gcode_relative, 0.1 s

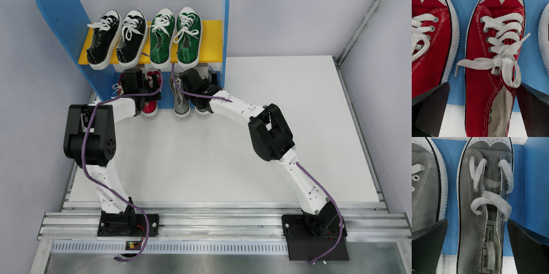R 531 68 64, 85 1 -53, 3 -100 3, 78. L 518 301 71, 83 11 -55, 13 -99 -1, 86. Camera -111 24 859, 47 3 -88, 0 -100 -3

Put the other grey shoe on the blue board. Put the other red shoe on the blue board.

T1 G91 G1 X-7.4 Y-0.5 Z1.5 A0.1 B0.7 C-0.1 S78.2
T2 G91 G1 X-9.0 Y-0.5 Z1.4 A-0.2 B0.4 C-0.9 S86.1
